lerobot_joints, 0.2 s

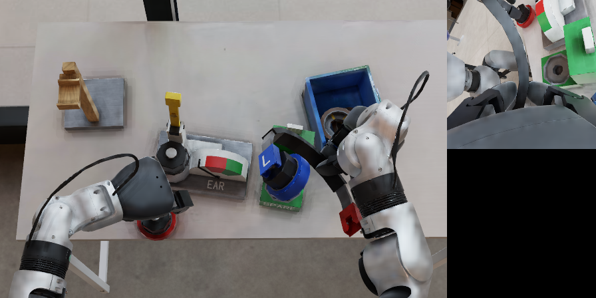R joints -61 -33 33 38 -34 57 72, 329 -154 128, -41 71 -57, 69 -17 -71, 9, tips -23 79 126, -23 96 123, -56 47 56. L joints -35 32 -21 28 71 -56 1, 288 101 57, -1 -1 -100, 17 -99 1, 54, tips 14 46 127, 13 109 132, 44 34 51. Camera 39 1 1029, 34 -1 -94, -3 -100 0
{"right_j1.pos": -60.6, "right_j2.pos": -33.5, "right_j3.pos": 33.1, "right_j4.pos": 37.6, "right_j5.pos": -33.8, "right_j6.pos": 57.0, "right_j7.pos": 72.2, "right_grip.pos": 10, "right_thumb_x.pos": -23.0, "right_thumb_y.pos": 79.0, "right_thumb_z.pos": 125.8, "right_index_x.pos": -23.1, "right_index_y.pos": 96.3, "right_index_z.pos": 123.1, "right_middle_x.pos": -56.3, "right_middle_y.pos": 47.2, "right_middle_z.pos": 56.0, "left_j1.pos": -34.5, "left_j2.pos": 32.0, "left_j3.pos": -20.7, "left_j4.pos": 27.8, "left_j5.pos": 71.3, "left_j6.pos": -56.0, "left_j7.pos": 1.0, "left_grip.pos": 56, "left_thumb_x.pos": 13.7, "left_thumb_y.pos": 45.7, "left_thumb_z.pos": 126.6, "left_index_x.pos": 12.9, "left_index_y.pos": 108.6, "left_index_z.pos": 132.3, "left_middle_x.pos": 43.9, "left_middle_y.pos": 34.2, "left_middle_z.pos": 51.5}

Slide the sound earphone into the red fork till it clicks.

{"right_j1.pos": -60.6, "right_j2.pos": -33.5, "right_j3.pos": 33.1, "right_j4.pos": 37.6, "right_j5.pos": -33.8, "right_j6.pos": 57.0, "right_j7.pos": 72.2, "right_grip.pos": 0, "right_thumb_x.pos": -23.0, "right_thumb_y.pos": 79.2, "right_thumb_z.pos": 125.7, "right_index_x.pos": -23.1, "right_index_y.pos": 96.5, "right_index_z.pos": 123.1, "right_middle_x.pos": -56.3, "right_middle_y.pos": 47.2, "right_middle_z.pos": 56.0, "left_j1.pos": -33.8, "left_j2.pos": 31.6, "left_j3.pos": -22.0, "left_j4.pos": 28.2, "left_j5.pos": 74.1, "left_j6.pos": -55.1, "left_j7.pos": 4.0, "left_grip.pos": 62, "left_thumb_x.pos": 13.6, "left_thumb_y.pos": 45.8, "left_thumb_z.pos": 126.6, "left_index_x.pos": 12.9, "left_index_y.pos": 108.6, "left_index_z.pos": 132.3, "left_middle_x.pos": 43.9, "left_middle_y.pos": 34.2, "left_middle_z.pos": 51.5}
